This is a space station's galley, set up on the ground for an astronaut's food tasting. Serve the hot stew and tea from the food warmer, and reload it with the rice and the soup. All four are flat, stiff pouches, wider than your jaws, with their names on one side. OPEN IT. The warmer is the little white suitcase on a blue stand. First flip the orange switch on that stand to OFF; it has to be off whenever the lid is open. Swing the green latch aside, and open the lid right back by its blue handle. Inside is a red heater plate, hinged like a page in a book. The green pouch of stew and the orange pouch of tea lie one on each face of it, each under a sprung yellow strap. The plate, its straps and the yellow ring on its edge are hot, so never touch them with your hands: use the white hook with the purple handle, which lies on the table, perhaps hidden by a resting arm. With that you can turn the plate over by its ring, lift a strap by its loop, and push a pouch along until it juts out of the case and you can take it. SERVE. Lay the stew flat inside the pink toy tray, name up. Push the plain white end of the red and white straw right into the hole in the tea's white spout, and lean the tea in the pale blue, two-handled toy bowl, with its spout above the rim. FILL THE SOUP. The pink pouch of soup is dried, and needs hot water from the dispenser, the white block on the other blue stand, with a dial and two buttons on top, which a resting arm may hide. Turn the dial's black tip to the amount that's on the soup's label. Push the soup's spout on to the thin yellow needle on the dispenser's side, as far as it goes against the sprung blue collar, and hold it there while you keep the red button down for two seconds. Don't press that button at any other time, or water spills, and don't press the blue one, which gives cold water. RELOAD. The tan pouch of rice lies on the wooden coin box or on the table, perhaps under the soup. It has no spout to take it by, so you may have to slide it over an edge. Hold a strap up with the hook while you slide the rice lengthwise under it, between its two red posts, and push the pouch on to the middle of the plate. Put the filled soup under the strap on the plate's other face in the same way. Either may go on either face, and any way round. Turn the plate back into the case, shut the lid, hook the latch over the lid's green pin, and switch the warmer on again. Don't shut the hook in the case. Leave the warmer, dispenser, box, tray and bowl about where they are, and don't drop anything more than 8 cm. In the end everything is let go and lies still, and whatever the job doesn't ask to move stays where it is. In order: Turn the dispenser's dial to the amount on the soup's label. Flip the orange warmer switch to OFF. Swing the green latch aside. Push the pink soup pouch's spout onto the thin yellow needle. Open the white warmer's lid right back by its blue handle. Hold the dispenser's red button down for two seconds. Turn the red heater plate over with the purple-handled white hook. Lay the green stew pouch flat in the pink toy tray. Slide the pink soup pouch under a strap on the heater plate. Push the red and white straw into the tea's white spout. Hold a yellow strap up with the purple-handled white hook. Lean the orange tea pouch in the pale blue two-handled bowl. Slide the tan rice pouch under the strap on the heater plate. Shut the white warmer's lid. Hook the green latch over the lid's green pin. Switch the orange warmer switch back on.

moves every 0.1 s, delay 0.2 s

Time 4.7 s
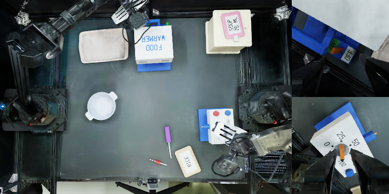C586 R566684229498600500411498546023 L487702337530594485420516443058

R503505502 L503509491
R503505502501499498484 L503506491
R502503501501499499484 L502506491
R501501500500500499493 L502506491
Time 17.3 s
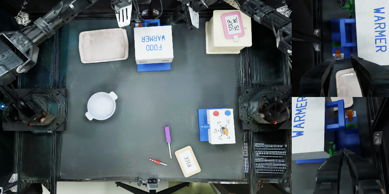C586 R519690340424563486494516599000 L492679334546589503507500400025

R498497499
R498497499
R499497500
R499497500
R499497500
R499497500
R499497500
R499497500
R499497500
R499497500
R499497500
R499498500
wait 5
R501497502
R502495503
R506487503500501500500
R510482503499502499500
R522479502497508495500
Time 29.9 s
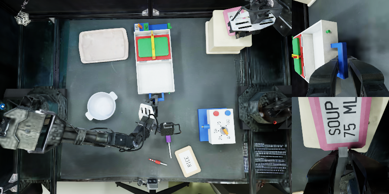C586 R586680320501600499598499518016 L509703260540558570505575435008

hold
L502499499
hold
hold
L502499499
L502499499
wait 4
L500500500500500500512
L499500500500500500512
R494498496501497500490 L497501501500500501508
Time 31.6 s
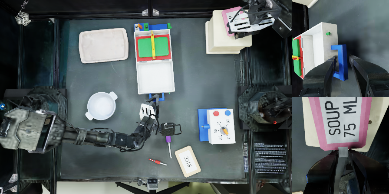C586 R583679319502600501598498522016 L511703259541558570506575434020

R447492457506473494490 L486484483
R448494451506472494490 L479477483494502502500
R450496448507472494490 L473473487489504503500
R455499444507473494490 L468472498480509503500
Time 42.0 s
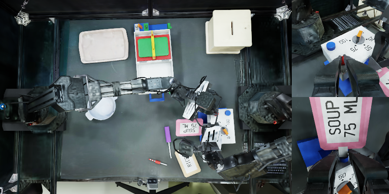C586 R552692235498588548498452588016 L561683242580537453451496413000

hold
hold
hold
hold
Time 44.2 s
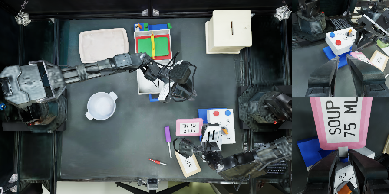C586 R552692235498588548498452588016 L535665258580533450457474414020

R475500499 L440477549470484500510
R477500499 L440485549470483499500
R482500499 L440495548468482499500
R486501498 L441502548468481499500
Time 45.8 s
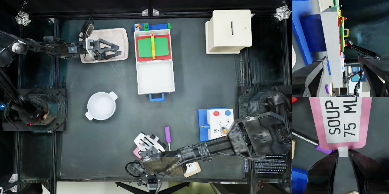C586 R501705220508598516420497560016 L470687314600500503500400502053

R464510491491485506490 L498497504
R477506495494493505490 L498497504
R484500497496497505490 L499497504
R487496499497499505490 L499498503
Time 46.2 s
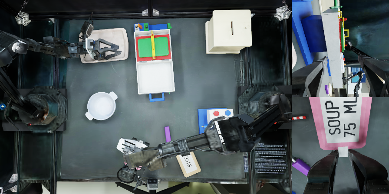C586 R487712216506600504407504536016 L470687314600500504500400502053

R488495499498500504490 L499498501
R489495500498500504490 L499498501
R490494500498500504490
R489493500498500504490
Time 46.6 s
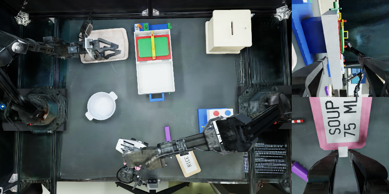C586 R486713215505600503406504534016 L469687315600500505500400502053

R491494500499500503490
R494496500
hold
hold
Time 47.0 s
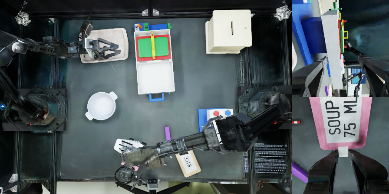C586 R483711215502600502406502534016 L469687315600500506500400502053

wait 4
R501506500
R501510500
R501515500
R503519501
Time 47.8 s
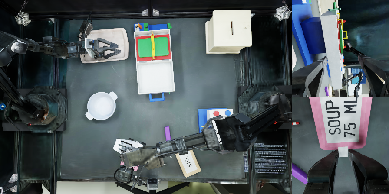C586 R483712215501600501406501534016 L469687315600500506500400501053

R504517501
R504513501
R504508501
R504506501
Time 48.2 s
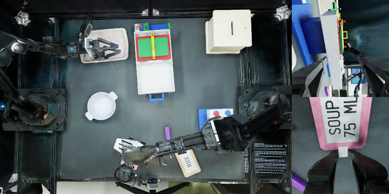C586 R482716215501600501406500534016 L469687315600500506500400501053

R504506501
R504506501
R504506501500500499520
R504506501500500499520
R504505501501500499515
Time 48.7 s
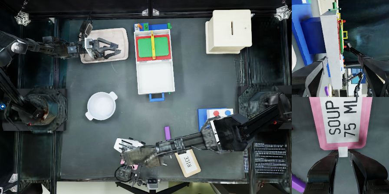C586 R482716215501600501406500534017 L469687315600500506500400501053

R503505502
R503505502
R503505502
R503505502
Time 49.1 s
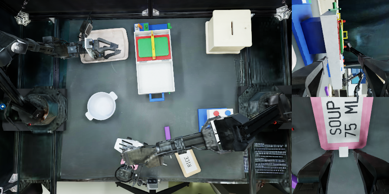C586 R482716214501600501406500534033 L469687315600500506500400501053

R503501502
R503497502
R505486502499498498500
R507476502498497497500
R515469502490491496507
R521463502482486497506
R533469504472482497500
R543479505465479497500
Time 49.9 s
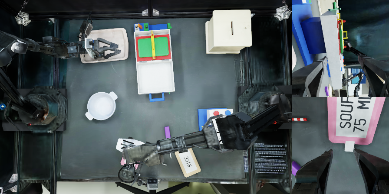C586 R487713214508600494403509525038 L469687315600500506500400501053

R548485504461482500500
R551487503458487503500
R549488501461494507500
R545489500464498508500
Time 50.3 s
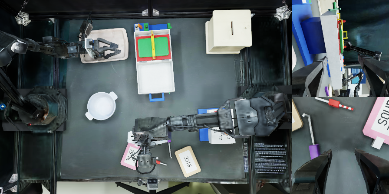C586 R502708217518588456402516492039 L469687315600500506500400501053

R534490499474502506500
R524492498482503504500
R515494496490502502500
R508495497495501500500
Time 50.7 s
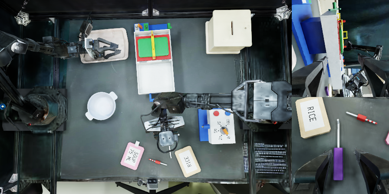C586 R515706218513566426401502484039 L469687315600500506500400501053

R504496498
R504496498
R504496498
R504497499
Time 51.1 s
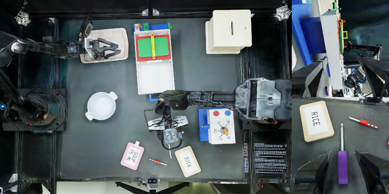C586 R517705217512562423401499485039 L469687315600500506500400501053

R503497499
R502498499
R500499500
hold
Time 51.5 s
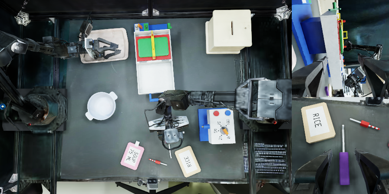C586 R518705217512561422401500485039 L469687315600500506500400501053

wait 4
R499508501500500501495
R498516502500501501495
R498524503
R499529504
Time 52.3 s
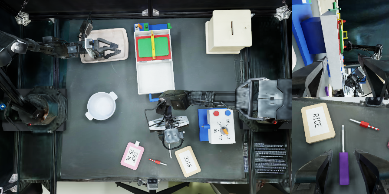C586 R517705217511561422401498485036 L469687315600500506500400501053

R500526503
R501521501
R501518500
R501516500
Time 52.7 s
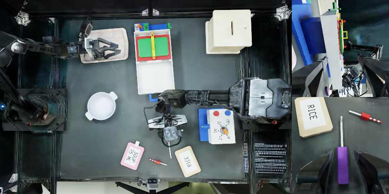C586 R517712218510561422401498486035 L469687315600500506500400501053

R502512500
R501509500
R501507500
R502507500
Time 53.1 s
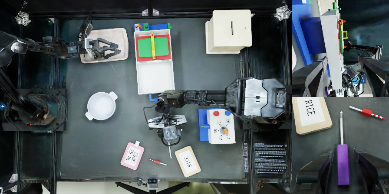C586 R517714218510561422401498486035 L469687315600500506500400501053

R502507500
R501506500
R501504500
R501503500
hold
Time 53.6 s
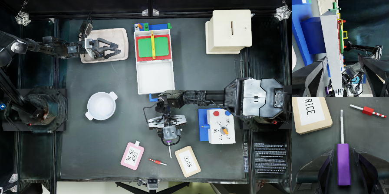C586 R517716218510561422401499486035 L469687315600500506500400501053

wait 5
R501501500500500501465
R501501500500500501465
R499501501500500501480
R499501500501500500481
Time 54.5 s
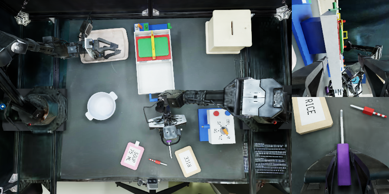C586 R517716218510561421401499486021 L469687315600500506500400501053

R500501500501500500481
R500501500501500500481
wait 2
R499497501
R499493500
R499484501
R499474500
R498466500
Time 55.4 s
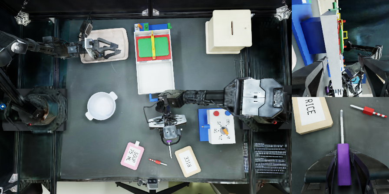C586 R517716218511561421401499486020 L469687315600500506500400501053

R498461499
R497466499
R497472499
R496480499
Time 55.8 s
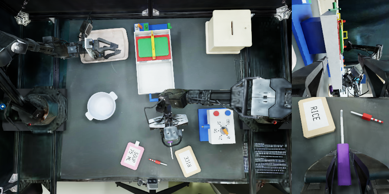C586 R518709219512562422401500486020 L469687315600500506500400501053

R495485499
R495487499
R495487499
R495487499
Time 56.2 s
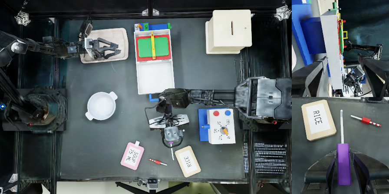C586 R518706219512562422401501485020 L469687315600500506500400501053

R495487499
R496490499
R497493499
R499497499
hold
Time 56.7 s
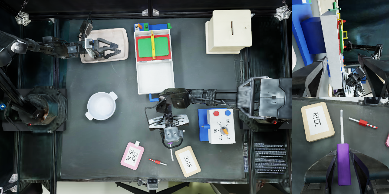C586 R517703219511562422401499486020 L469687315600500506500400501053

hold
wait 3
R501495507503501502490
R502489513506501504490
R504478530514503508490
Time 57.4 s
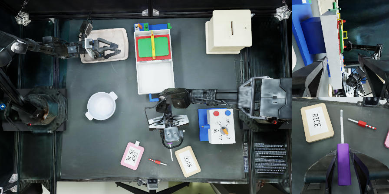C586 R517702219510562422401498486020 L469687315600500506500400501053

R507471545521504511490
R507465560527506515490
R509464568531507516490
R510465573533509516490
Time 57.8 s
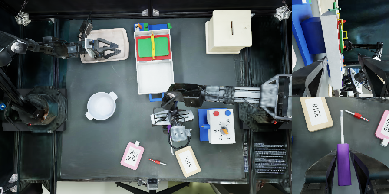C586 R517692229499576434402488487020 L469687315600500506500400501053

R510467575534509515490
R510470576534510513490
R510473578533510512490
R510476580533511510490
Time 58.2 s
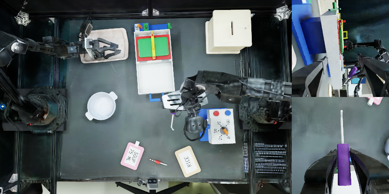C586 R520677253476592469405471489020 L469687315600500506500400501053

R510479582533511509490
R510483582532511506490
R510485583531510504490
R511491583530509501490
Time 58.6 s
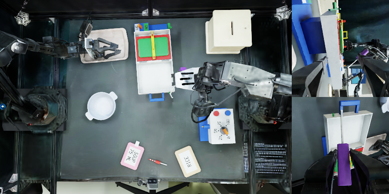C586 R522666279460591510409461488020 L469687315600500506500400501053

R511495581529508500490
R509505567523506498490
R506514553517504496490
R503518532510502496490
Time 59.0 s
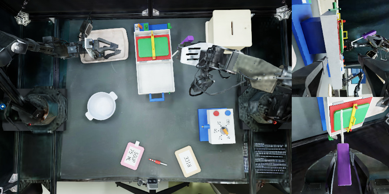C586 R525660306458579545409461485020 L469687315600500506500400501053

R501519518505501496490
R500517509502500496490
R500514505501499497490
R501513504500499497490
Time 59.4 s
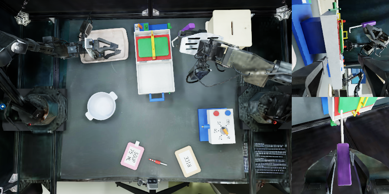C586 R526661316461573556408463484020 L469687315600500506500400501053

R500511504
R501511505500500497490
R501511504501500497490
R501508503
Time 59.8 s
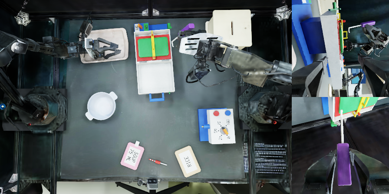C586 R526662316461573556408463484020 L469687315600500506500400501053

R500505502
R500504501
R500502501
hold
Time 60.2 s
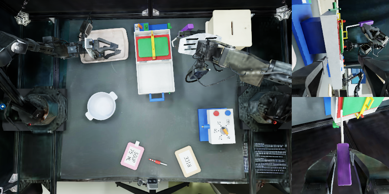C586 R526665316462574556408466483020 L469687315600500506500400501053

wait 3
R498508500500500501490
R496516500499500502490
R496517500
R497515500
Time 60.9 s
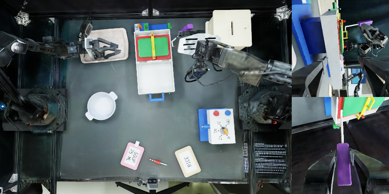C586 R526666317462573556408465484020 L469687315600500506500400501053

R498508500
R499504500
hold
hold
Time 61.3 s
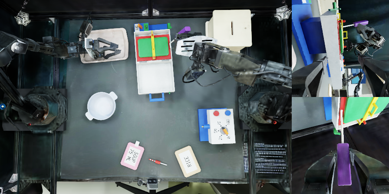C586 R525671317461574556408464484020 L469687315600500506500400501053

R495500499501499501490
R489500499
R483500499500497501490
R477497498501496501490
R474496496501496501490
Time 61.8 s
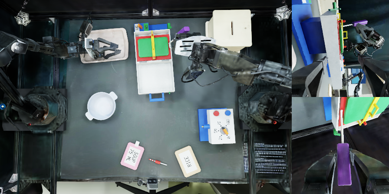C586 R524672318461573556408464484020 L469687315600500506500400501053

R472496494501496501490
R473497493500496502490
R475497493500496502490
R482496493500497502490
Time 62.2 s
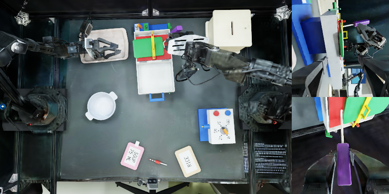C586 R518672318460573556409464481020 L469687315600500506500400501053

R487496493500497501490
R490496493
R492497493
R492496493
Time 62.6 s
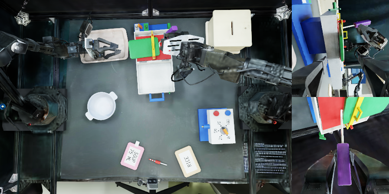C586 R514672318459573555409464480020 L469687315600500506500400501053

R493497493
R494497495
R496497497
R499497500
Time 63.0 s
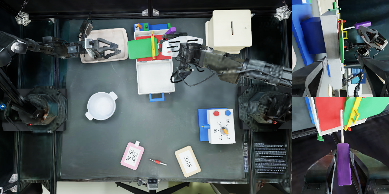C586 R513672317458573554409463479020 L469687315600500506500400501053

R499497500
R500498501
R500498501
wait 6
L510500498499500499500
L518500497498499499500
L527501493498499499500
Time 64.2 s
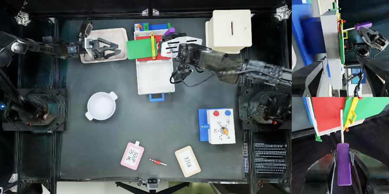C586 R512671316457573554410463478020 L469687315600499506499400501053

L532501493498499499500
L527502495
L521502499
L512503501
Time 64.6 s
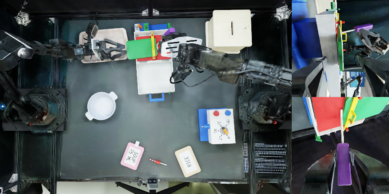C586 R512671316457573554410463478020 L477686314600498508498400503053

L507503500
L504503499
L505503498
L505503498
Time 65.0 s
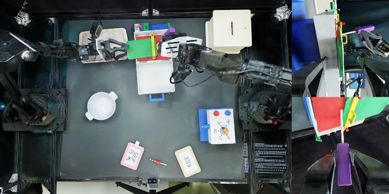C586 R512671316457573554410463478020 L480686314600498509497400503053

L504503498
L503502498
hold
hold
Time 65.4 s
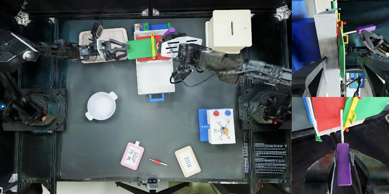C586 R512671316457573554410463478020 L481686314600498509498400504053

hold
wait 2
L500499501500500500460
L500500500500500500460
L500500500500500500461
